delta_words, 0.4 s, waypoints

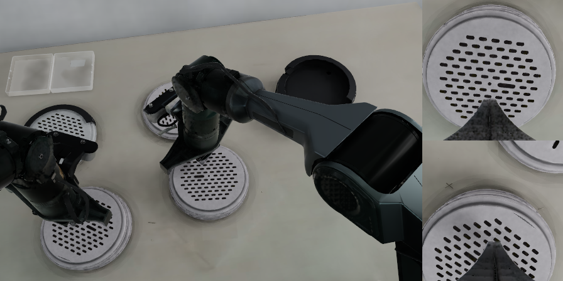R -20 644 346, -3 100 3, 72 0 69, 0. L -226 618 220, -1 100 -1, 94 0 -33, 0. Camera 709, 0 86 51, 100 0 0

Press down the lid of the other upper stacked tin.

R left 34 down 1 away 95 tipaway 8 cw 5 tipleft 7 L right 0
